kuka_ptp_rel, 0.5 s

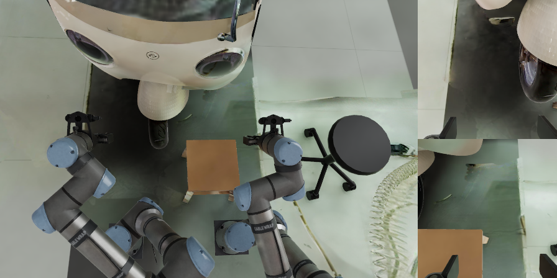R joints -72 -54 -112 -78 82 14, 371 -311 556, 46 1 -89, 3 -100 1, 87. L joints -44 -53 -110 -86 70 41, 374 312 566, 48 0 -88, 1 -100 1, 88. Camera 7 6 1596, 32 -11 -94, -3 -99 10

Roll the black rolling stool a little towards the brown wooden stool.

R: PTP_REL {A1 -14.82, A2 -13.77, A3 9.87, A4 -6.00, A5 -2.84, A6 -28.96}
